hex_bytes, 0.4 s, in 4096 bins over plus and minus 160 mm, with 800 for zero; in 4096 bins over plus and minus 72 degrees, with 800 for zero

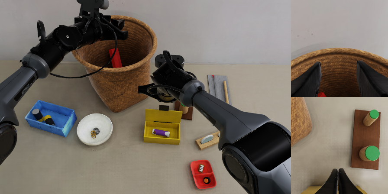R 65 598 481, 5 89 45, 100 -1 -10, 0. L -91 423 624, 46 30 84, 88 -2 -47, 42. Camera 723, 0 78 63, 100 0 0

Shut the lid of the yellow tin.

5C382574B7FF7D2806FFF800800800800800800909
